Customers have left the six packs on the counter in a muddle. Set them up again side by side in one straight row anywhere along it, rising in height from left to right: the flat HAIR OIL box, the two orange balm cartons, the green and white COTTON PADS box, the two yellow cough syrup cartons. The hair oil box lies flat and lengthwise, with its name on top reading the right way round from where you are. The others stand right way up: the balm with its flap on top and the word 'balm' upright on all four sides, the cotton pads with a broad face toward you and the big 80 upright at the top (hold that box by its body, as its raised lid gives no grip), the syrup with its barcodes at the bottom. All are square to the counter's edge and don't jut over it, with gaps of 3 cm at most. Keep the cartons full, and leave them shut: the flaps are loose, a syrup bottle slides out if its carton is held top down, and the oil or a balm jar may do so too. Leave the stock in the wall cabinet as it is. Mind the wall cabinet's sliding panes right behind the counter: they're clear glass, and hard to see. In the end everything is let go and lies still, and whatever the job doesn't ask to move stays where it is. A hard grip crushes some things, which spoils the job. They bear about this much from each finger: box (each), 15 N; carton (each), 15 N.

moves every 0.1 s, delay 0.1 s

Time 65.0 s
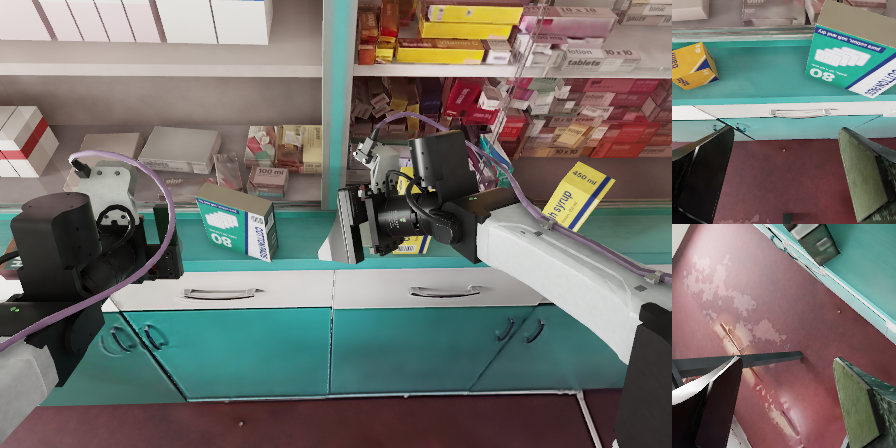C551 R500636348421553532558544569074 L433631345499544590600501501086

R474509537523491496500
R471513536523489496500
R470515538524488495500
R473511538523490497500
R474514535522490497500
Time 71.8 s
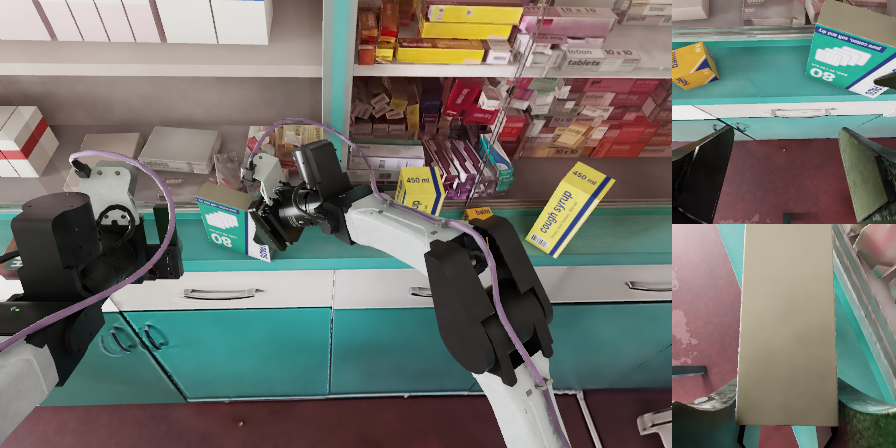C551 R467658371419551528533501594035 L433631345499544590600501501086

R500482501
R500482501
R500482501
R500482501
R500483502
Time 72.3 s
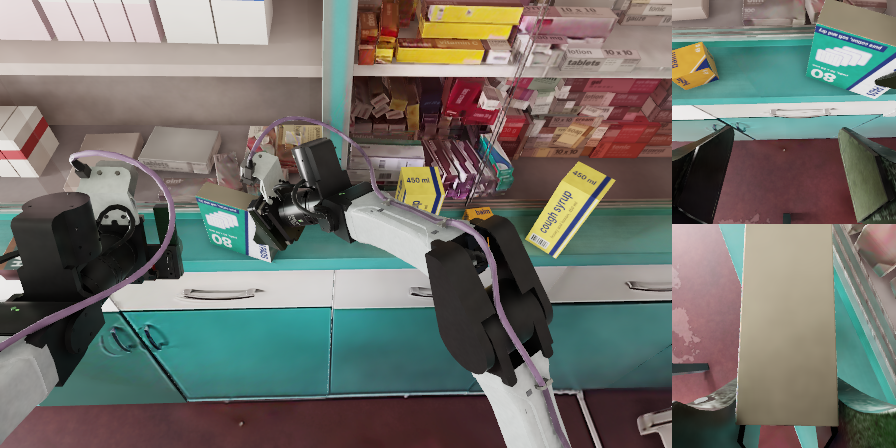C551 R467658371419552527533502594035 L433631345499544590600501501086

R500484502
R499484502503500502500
R499485503503500502500
R499485502503500502500
R499485502503500502500
R499486502503500502500
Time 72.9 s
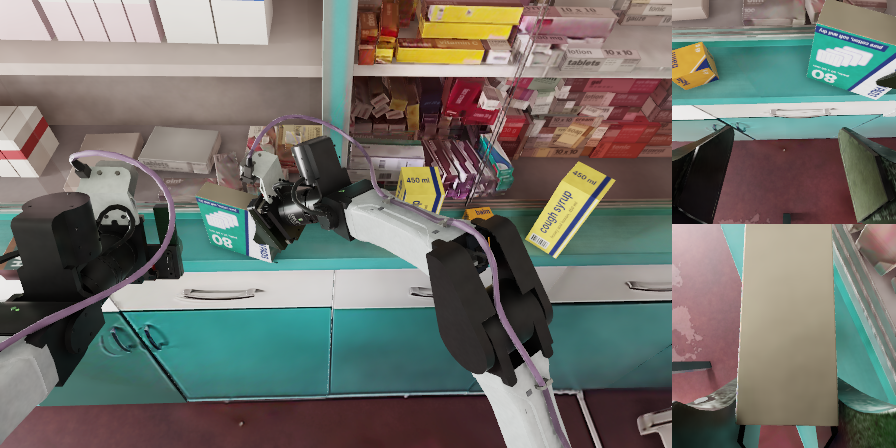C551 R467657371419553527533503594035 L433631345499544590600501501086

R499487502503500502500
R499490502
R499495501
hold
R499503501
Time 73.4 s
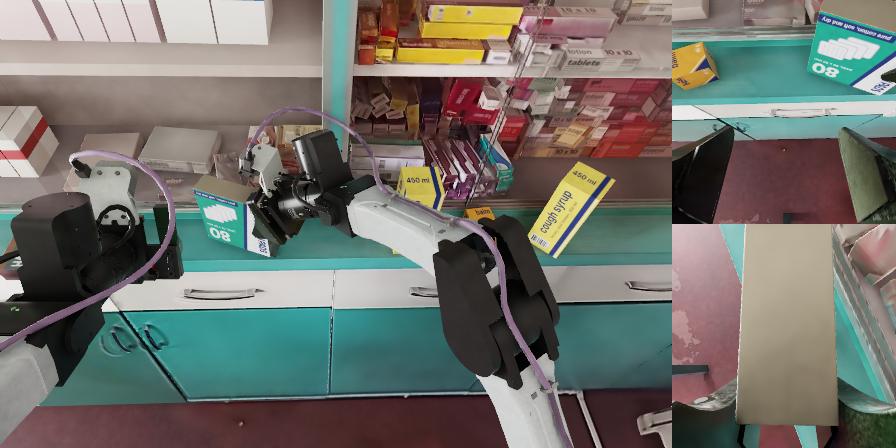C551 R467653371419551528533501594035 L433631345499544590600501501086

R499503501
R499502501
R499503501
R499503501
R499502501
R500502501
R500503501
R500503500
R500504500
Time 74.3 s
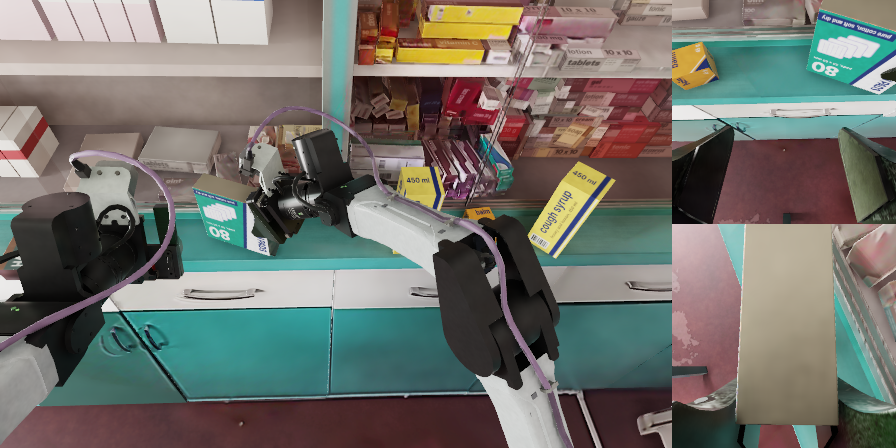C551 R467653371418550528533500594035 L433631345499544590600501501086

R500504500
R501504500
R501504499
R507493499501500501500 L504499499497501495495
R513482499503500502500 L508497498494502491495
R523473497505500503500 L513497497491503486490
R530459498507499505500 L518499494489505483492
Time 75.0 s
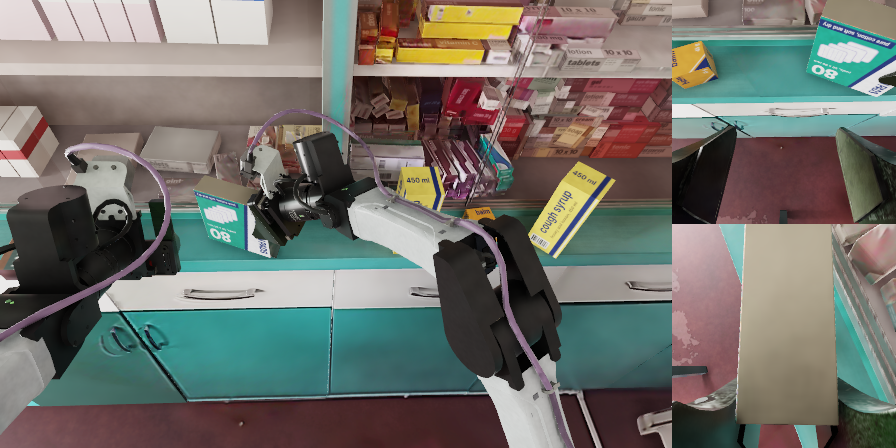C551 R469654370419551528533501594035 L433628346500546589600496502079

R528454501509499506500 L519505492488505484495
R529453501511498507500 L519507490488505483500
R530459496512497506500 L520507489487505483500
R532466490511495505500 L520505489487505483500
R522475492508495504500 L517504491490504486500
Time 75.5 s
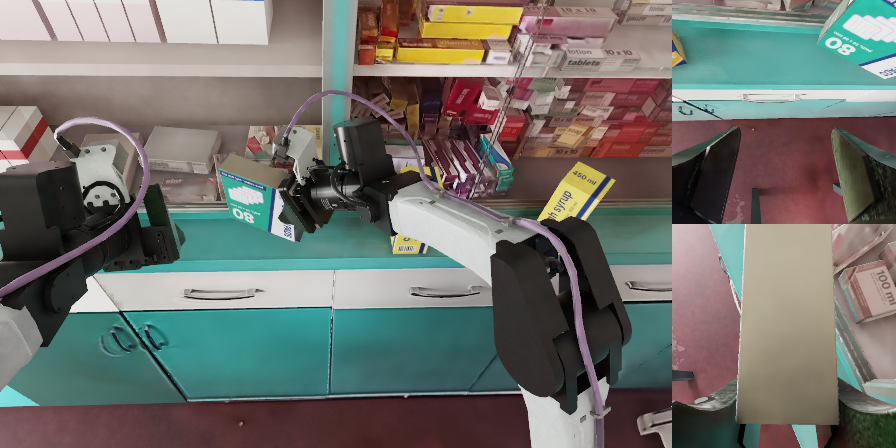C551 R483640370418544536537492593035 L438627345512556582598480500075

R521473488510495505500 L518505490490505486500
R523471483513494505500 L518505490489505485500
R528469475514493505500 L519502490488505484500
R521468483513494505500 L517502491491504487500
R521466484516494505500 L518502490490504486500
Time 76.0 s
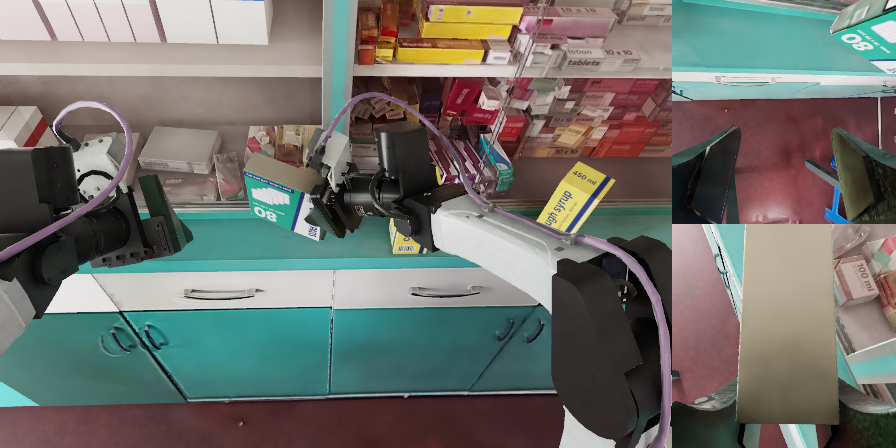C551 R494631365416536540536481591035 L442626344523562575594466499075

R522471481517493505500 L519502489489504485500
R529477473517492504500 L520500490488505483500
R521481480514493503500 L517501490490504486500
R521478481517493503500 L518501489489505485500
R522479478519492503500 L520501488488505484500
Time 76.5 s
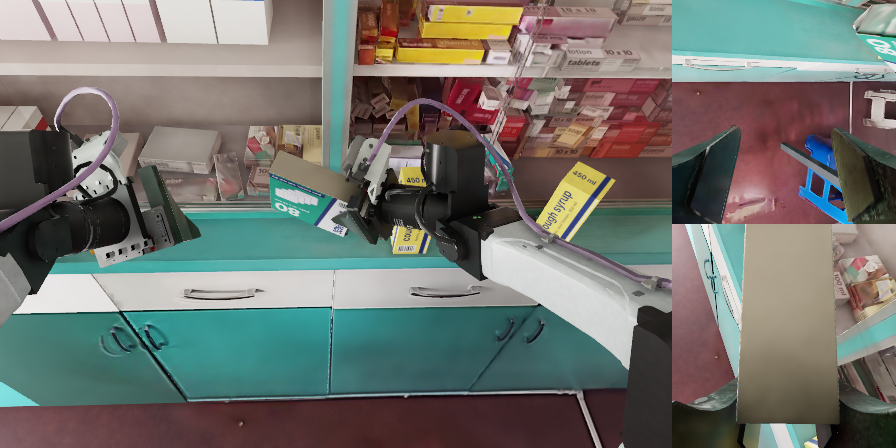C551 R503625358414528543534468589035 L445625343532565569589455501075

R527484473518492503500 L520499488488505483500
R527482470522492502500 L523498487486505480500
R524480466525491502500 L526497485483506477500
R513485473520491501500 L522498487486505481500
R505486471522491500500 L524497485485505480500
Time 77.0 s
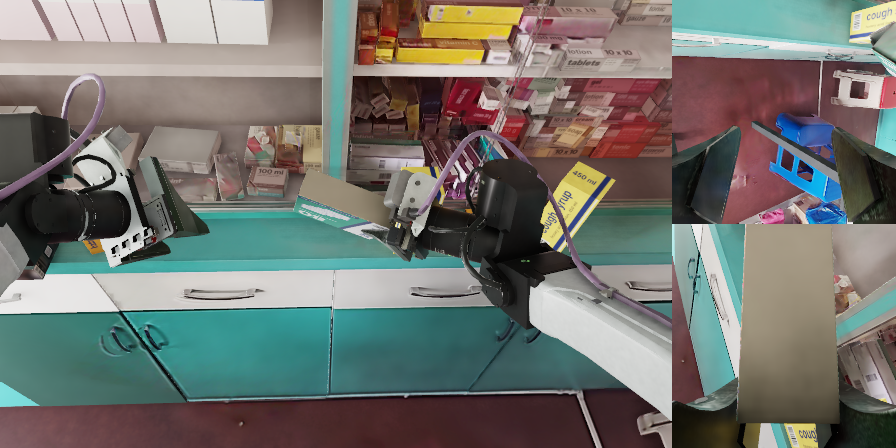C551 R514620347412517543530450581035 L450623342546566559580440504075

R499489469524492499500 L526495483484506478500
R495497460526493497500 L528492484482506475500
R490496459528493496500 L528492484480506474500
R483496463527493495500 L529491482479506473500
R484499470525496494500 L530490482479507472500
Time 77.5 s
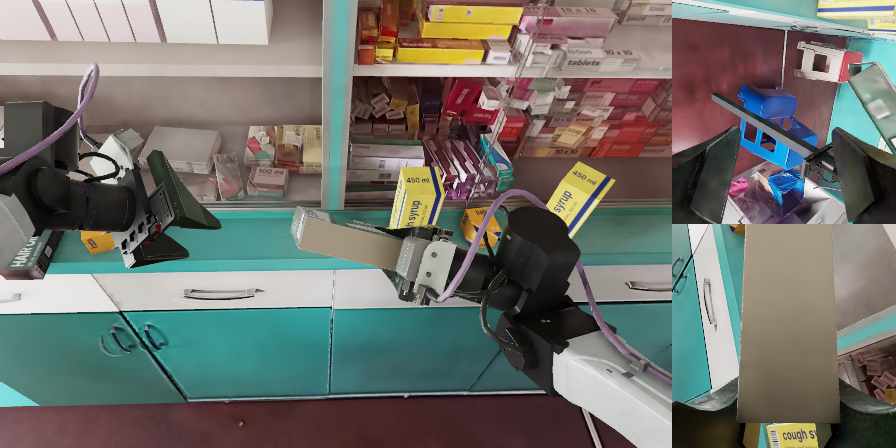C551 R511618332408508537520427566035 L457621340563563545566426512075

R492502485517499496500 L530488481479507472500
R498503496510502497500 L530487481479507472500
R502503504506503498500 L530485482478507472500
R502504504503503498500 L531484482478507471500
R501504502502502499500 L531484483478507471500
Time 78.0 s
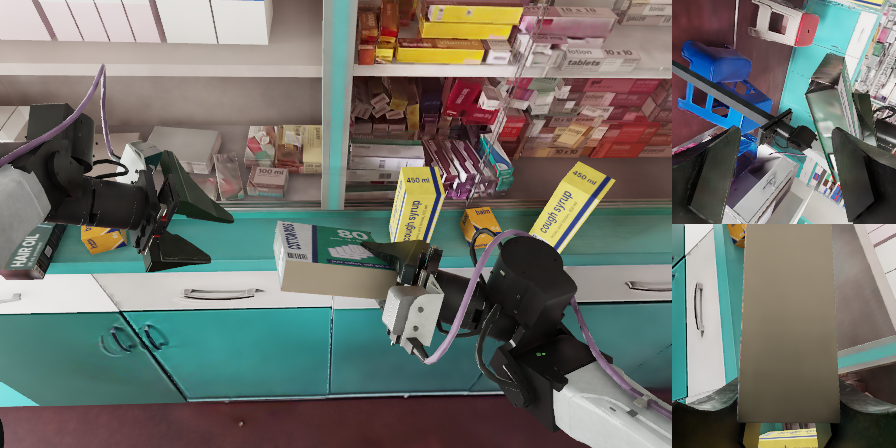C551 R509617328407506536516418555035 L464618338581551529544415527075

R501505502 L533484482477507471500
R501505501 L526485484482506477500
R500504501 L524486485483506480500
R499503500 L521488486484506481500
R499502500 L521490487484506482500
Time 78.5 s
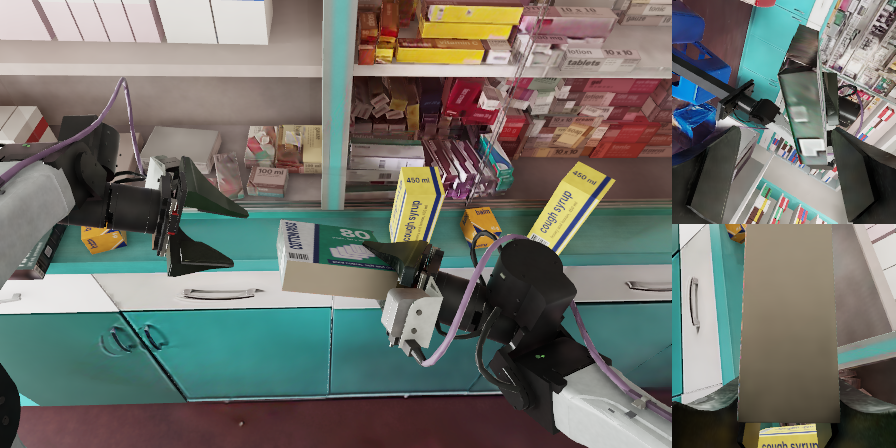C551 R509617329408506538517417554035 L471615336590540518531412537075

R499502500 L519491487484505483500
R500502500 L517491488485504484500
R500502500 L516491488486504485500
R500502500 L517494488485505485500
R500502500 L516497488485505486500
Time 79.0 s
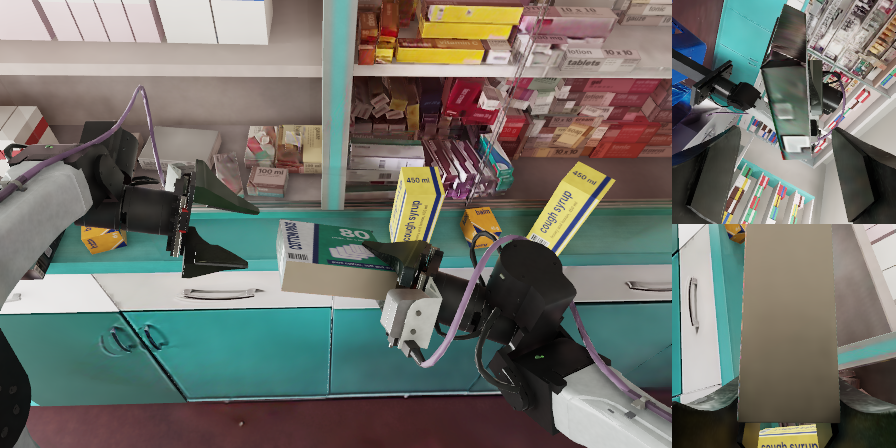C551 R509617329408506538517417554035 L476613334595530511523413544075

R500502500 L513498489487504488500
R500502500 L509498490489503490500
R500502500 L507499490490502491500
R500502500 L506500490491502492500
R500502500 L506501490491502493500
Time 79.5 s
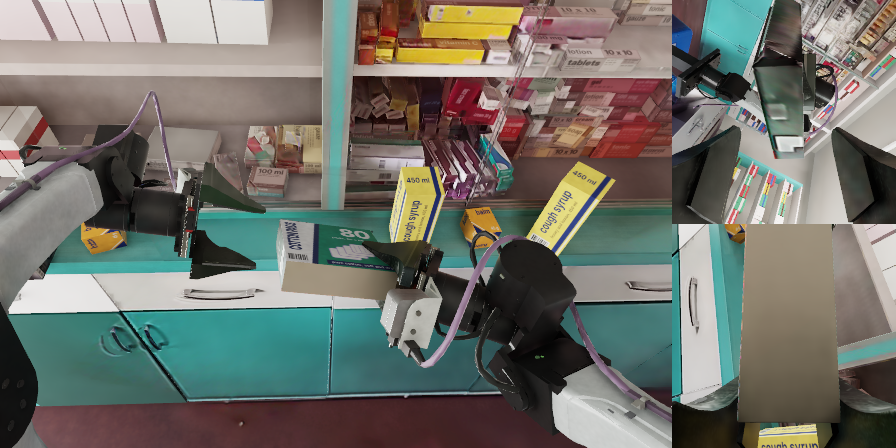C551 R509617328408506538517417554035 L477613334596528509520414547075

L506500491492502493500
L505499492493502494500
L503499495495502496500
L501500497496501497500
L500500497497500499500
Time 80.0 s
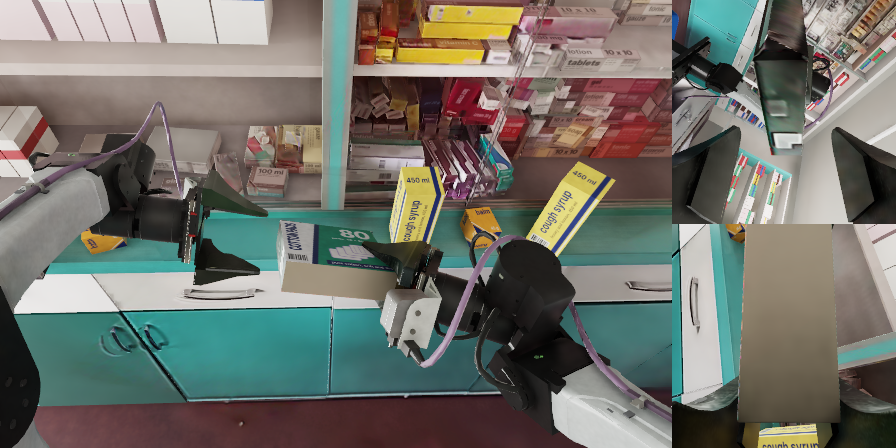C551 R509618329408506538517417554035 L478613332597522505516417553075

L500499498
hold
hold
hold
hold
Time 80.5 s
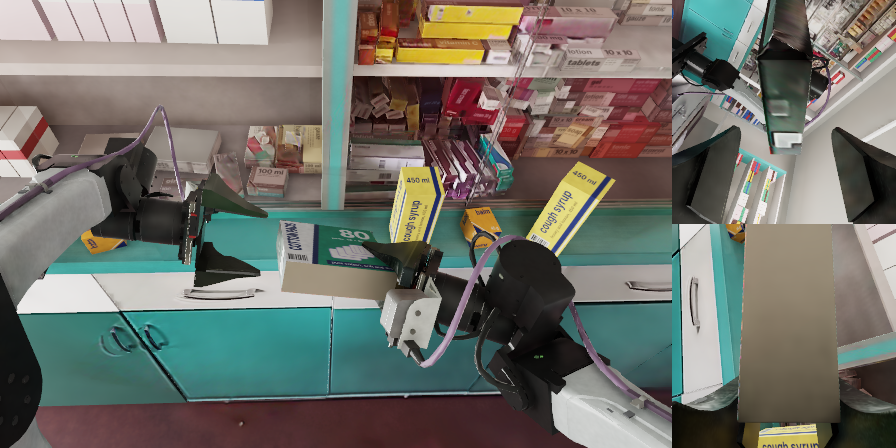C551 R509618329408506538517418554035 L478613332597522505516417554075

L500498498
L499498497
L509500498
L519502499
L528503502503500501500
L529500508506499501500
L519497513508497502500
